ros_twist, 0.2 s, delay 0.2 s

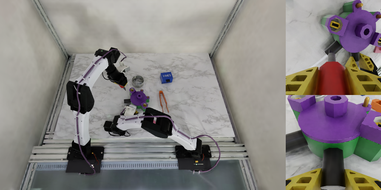R 248 41 26, 84 -34 -43, -37 -93 0, 26. L 373 107 145, -9 -35 -93, -54 -77 34, 30. Camera -171 -4 943, 51 -2 -86, -1 -100 1

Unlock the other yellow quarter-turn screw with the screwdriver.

right_twist: {linear: {x: 0.000, y: 0.000, z: 0.000}, angular: {x: 0.00, y: 0.00, z: 0.00}}
right_gripper: {position: 0.000}
left_twist: {linear: {x: -0.038, y: 0.051, z: -0.018}, angular: {x: -0.45, y: -0.37, z: -0.40}}
left_gripper: {position: 0.000}
